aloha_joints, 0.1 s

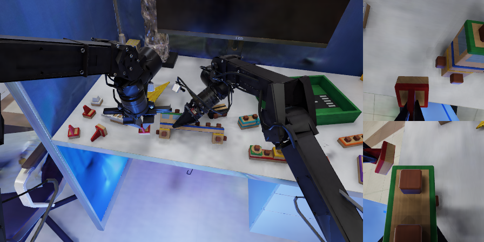R joints 19 156 141 -78 -56 -50, 421 8 44, -34 76 -55, 79 -9 -60, 31. L joints -28 114 90 -52 -5 -29, 377 102 79, 21 -7 -98, 0 -100 7, 6. Camera -57 8 536, 71 -2 -71, 0 -100 3
[-0.493, 1.982, 1.565, -0.914, -0.092, -0.512, 0.06, 0.337, 2.725, 2.460, -1.355, -0.970, -0.867, 0.35]

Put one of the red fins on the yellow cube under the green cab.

[-0.572, 1.863, 1.357, -0.657, -0.163, -0.481, 0.00, 0.338, 2.710, 2.437, -1.354, -0.979, -0.856, 0.00]
